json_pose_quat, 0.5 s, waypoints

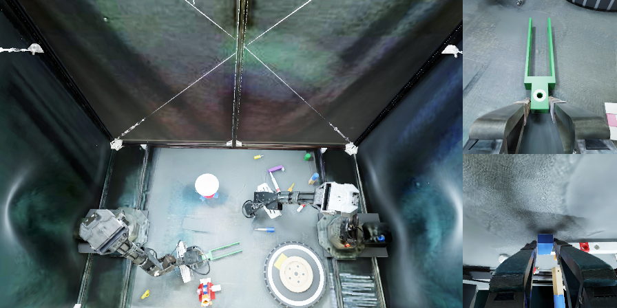R 144 -204 21, 18 -47 -87, 94 35 0, 18. L -102 123 14, 23 -76 -61, -96 -29 0, 19. Camera -213 27 1238, 44 -1 -90, 1 -100 2
{"right": {"position": [0.144, -0.204, 0.021], "rotation": [0.213, 0.551, 0.794, -0.145], "gripper": 0.018}, "left": {"position": [-0.102, 0.123, 0.014], "rotation": [0.264, 0.721, -0.532, 0.357], "gripper": 0.019}}

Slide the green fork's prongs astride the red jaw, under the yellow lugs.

{"right": {"position": [0.112, -0.203, 0.063], "rotation": [0.032, 0.391, 0.906, -0.161], "gripper": 0.000}, "left": {"position": [-0.081, 0.057, 0.059], "rotation": [0.248, 0.746, -0.495, 0.369], "gripper": 0.000}}
